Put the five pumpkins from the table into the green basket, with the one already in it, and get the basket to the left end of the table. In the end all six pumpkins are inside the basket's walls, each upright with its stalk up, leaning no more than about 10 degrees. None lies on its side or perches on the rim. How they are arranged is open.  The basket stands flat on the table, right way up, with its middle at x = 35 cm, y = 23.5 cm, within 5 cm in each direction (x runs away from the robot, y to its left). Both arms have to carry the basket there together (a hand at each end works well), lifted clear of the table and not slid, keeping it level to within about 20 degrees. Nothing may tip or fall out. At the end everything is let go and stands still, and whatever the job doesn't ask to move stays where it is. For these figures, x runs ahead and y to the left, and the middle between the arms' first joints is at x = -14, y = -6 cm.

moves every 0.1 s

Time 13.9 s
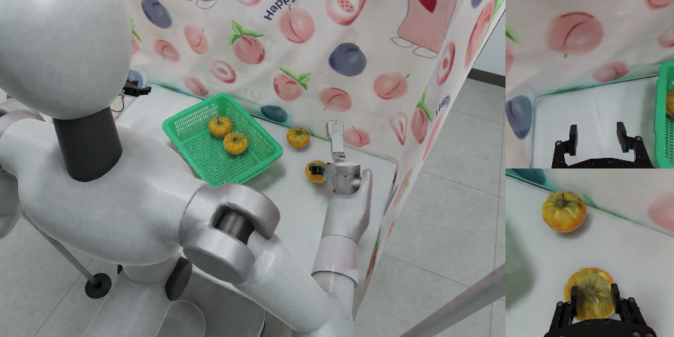C553 R555729420494570571600500508035e536680295 L415698477546552572584500446051e356684358

R500501500500500500460
R500501500500500500472
R500500500500500500491
R500501499500500500495
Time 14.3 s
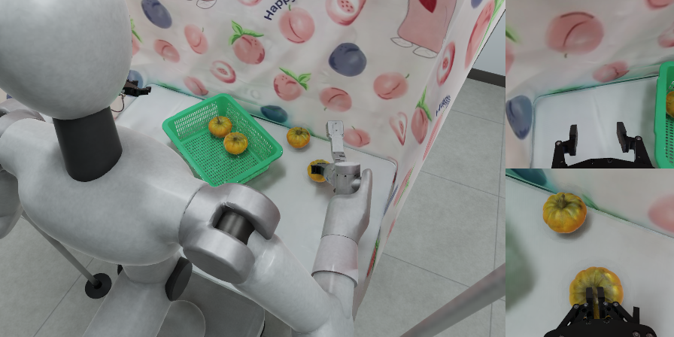C553 R555728420494570571600500508005e536680295 L415698477546552572584500446051e356684358

hold
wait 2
R495494498500502501496
R489488497500504502496
R478474496502505505496
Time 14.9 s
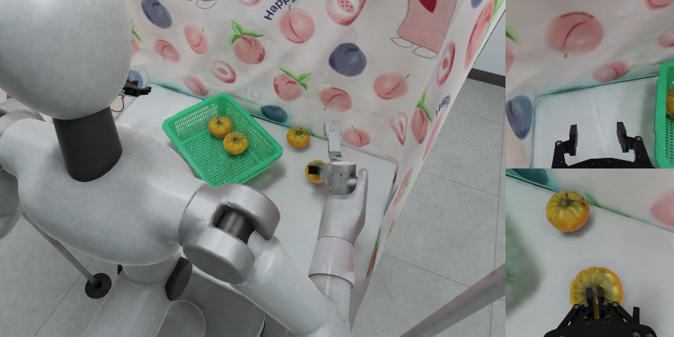C553 R551726418495571571600502504005e534681294 L415698477546552572584500446051e356684358

R472462495504506506496
R465454491506504506496
R460450487506502506496
R454454487506497506496
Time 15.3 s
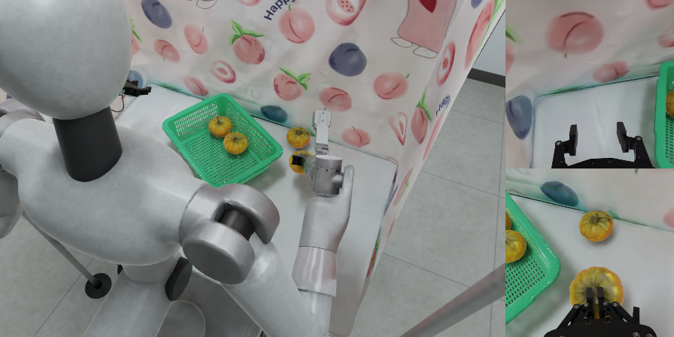C553 R536709414493566575599511501005e526684289 L415698477546552572584500446051e356684358

R449458490506494506496
R444471495504490505496
R440479500504488504496e504498499
R434493505502485504496e510498506
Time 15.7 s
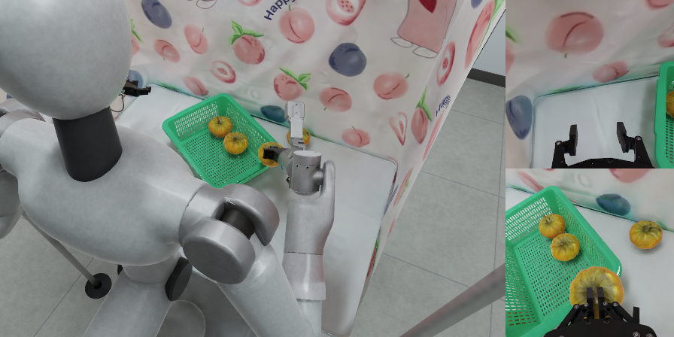C553 R513700412477561576597518515005e523685288 L415698477546552572584500446051e356684358

R436501509500484502496
R437505512499483502496
R439506513499483501496
R452503509499486501496
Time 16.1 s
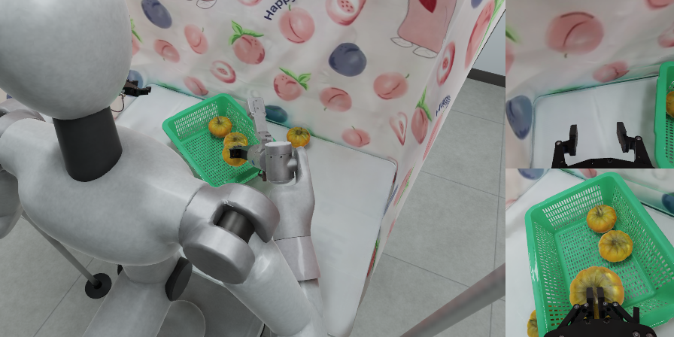C553 R488703416459563566591521536005e526686296 L415698477546552572584500446051e356684358

R463499505500488501496e516496523
R482497503500493500496e514495513
R497497502
R501497502
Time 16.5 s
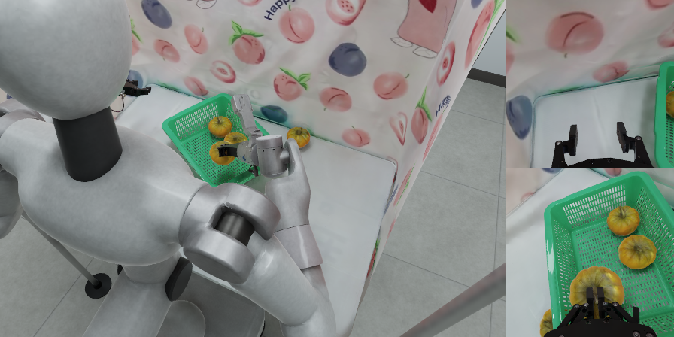C553 R481703417454563562587521544005e530685301 L415698477546552572584500446051e356684358

hold
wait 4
R500513499500496499497
R501527497500492498497
R505542496498489495497
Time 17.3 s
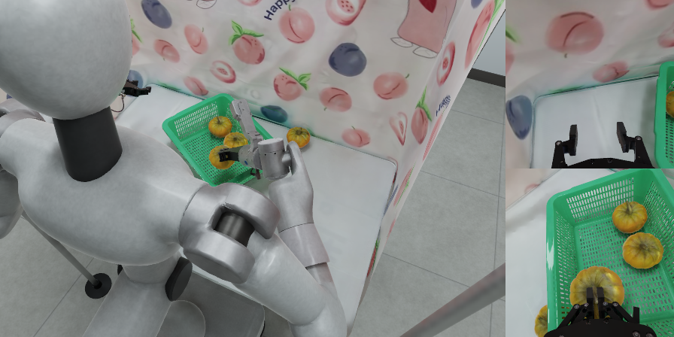C553 R480710416449563558584520551005e534682302 L415698477546552572584500446051e356684358

R505548496497487494497
R505539498497489495497
R505527500498493496497
R503516502500495497497
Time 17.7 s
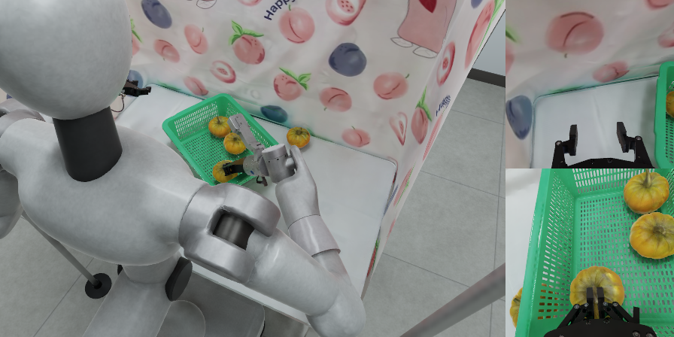C553 R481724415446568549577517562005e540678305 L415698477546552572584500446051e356684358

R502512501500497498497
R501506501
R501502500
hold
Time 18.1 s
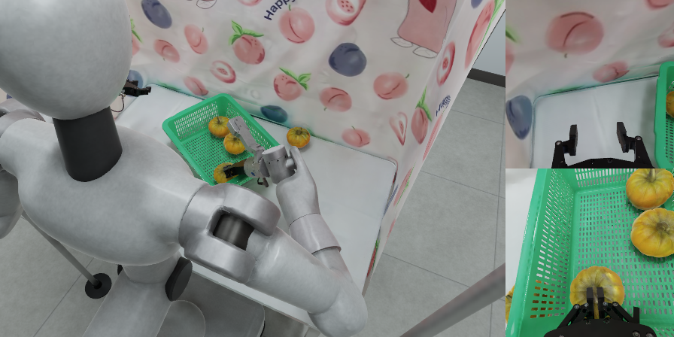C553 R482726415446569548576516563005e541678306 L415698477546552572584500446051e356684358

hold
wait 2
R500497501500500500539
R500494501500500500539
R500489501500500500530
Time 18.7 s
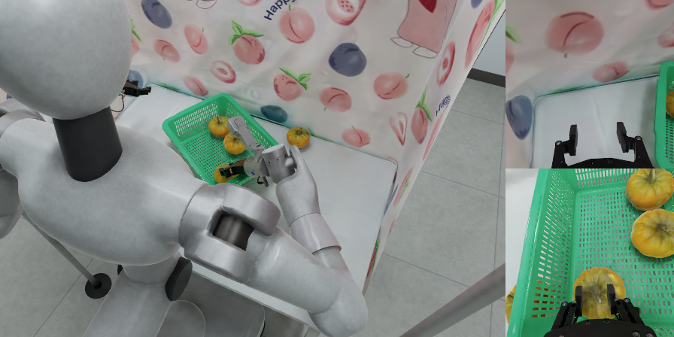C553 R481726415446569547576516563036e541678307 L415698477546552572584500446051e356684358

R500485500500500500511
R502479502
R502476502
R504472509500508503500
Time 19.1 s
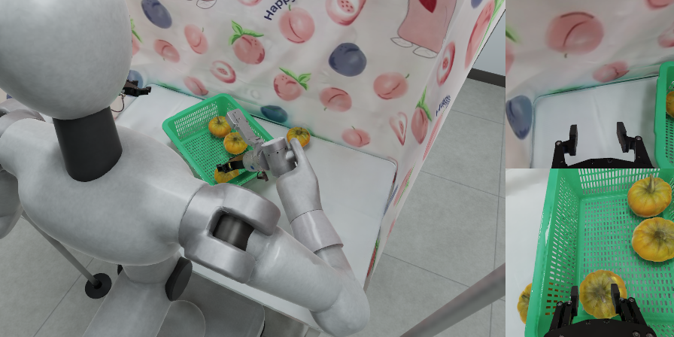C553 R482718415446570548577517562042e540678306 L415698477546552572584500446051e356684358

R505470515499516506500
R509465508500521510500
R514460498501523514500
R527462480504522516500e474507447
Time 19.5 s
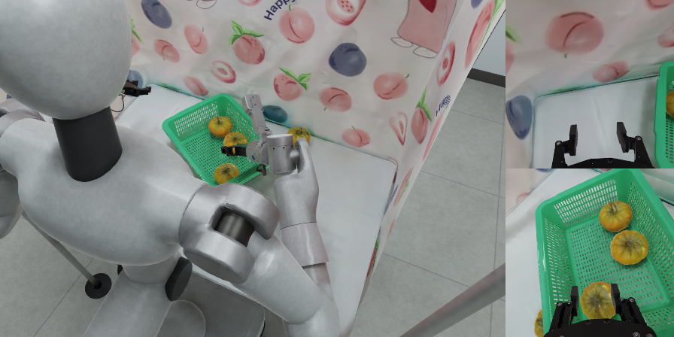C553 R487702417452561563588529538042e530683298 L415698477546552572584500446051e356684358

R534465467507520517500e480493429
R542478452509516513500
R541486443510513511500
R537503435509507506500
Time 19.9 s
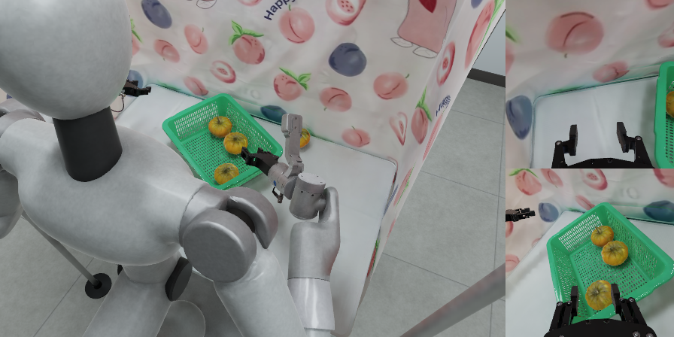C553 R503690400457538582587540527042e522674268 L415698477546552572584500446051e356684358

R533513432510504503500
R524532433509499497500
R517546436509497492500
R503557450508494487500
